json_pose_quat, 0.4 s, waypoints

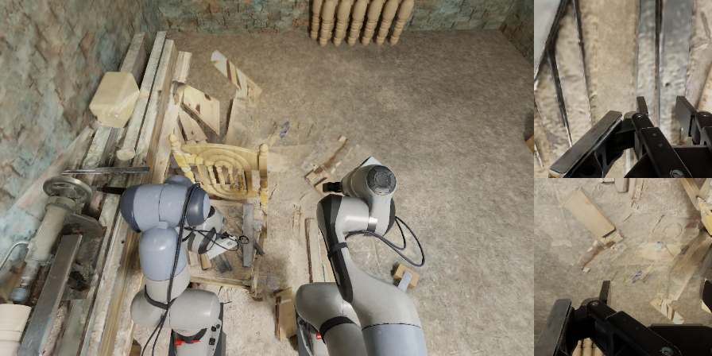R 350 -298 505, 48 -1 -88, 2 100 0, 88. L 326 195 37, -6 1 -100, -50 87 4, 34. Camera -175 -18 1357, 56 -2 -83, -4 -100 0
{"right": {"position": [0.350, -0.298, 0.505], "rotation": [0.248, 0.009, 0.969, -0.002], "gripper": 0.088}, "left": {"position": [0.326, 0.195, 0.037], "rotation": [0.026, 0.257, -0.966, -0.014], "gripper": 0.034}}

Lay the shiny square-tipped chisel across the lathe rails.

{"left": {"position": [0.336, 0.189, 0.036], "rotation": [0.017, 0.258, -0.966, -0.009]}}
